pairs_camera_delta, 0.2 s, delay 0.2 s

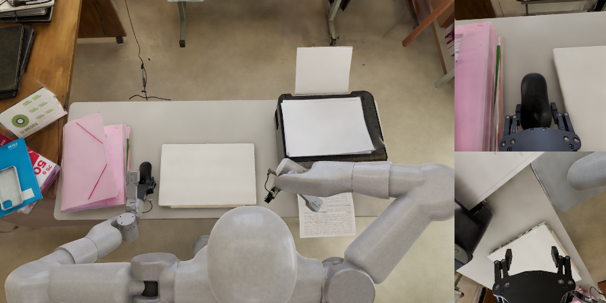R 161 133 1176, -9 28 96, -50 82 -29, 70. L -327 117 1325, 0 -54 84, 100 0 -1, 53. Camera 1328, -1 -34 -94

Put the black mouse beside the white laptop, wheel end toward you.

R: position x=+38 y=+10 z=-4 rotation rx=+0.0 ry=+2.0 rz=+4.6 grip=+1 | L: position x=-1 y=+11 z=+26 rotation rx=-0.2 ry=+0.0 rz=+0.1 grip=-41
